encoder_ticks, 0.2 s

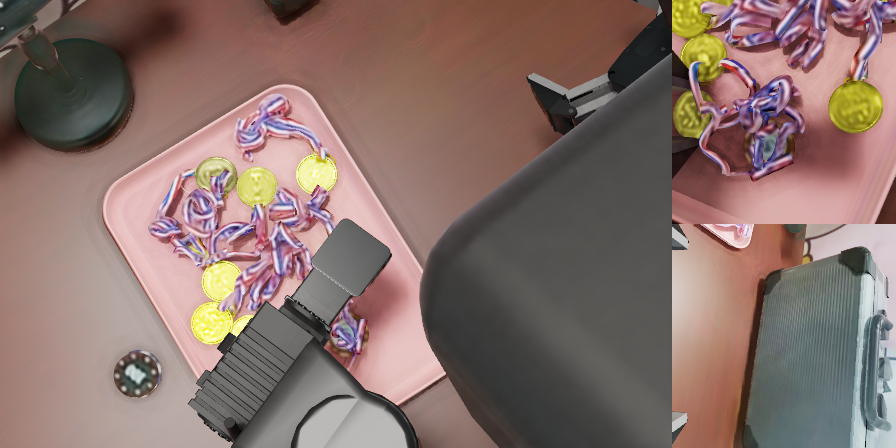R joints 57 -10 -3 -141 -7 28 4, 260 -224 148, 80 15 -58, 17 -99 -1, 107. L joints 10 23 -55 -114 -79 75 -81, 186 122 18, 1 0 -100, -96 -29 -1, 35. Camera 132 101 946, 14 -11 -98, -60 -80 0
2691,1933,2014,445,1972,2364,2097,107,2157,2315,1419,752,1145,2897,1121,35

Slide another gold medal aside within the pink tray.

2691,1933,2014,445,1972,2364,2097,107,2159,2317,1417,754,1140,2899,1115,26
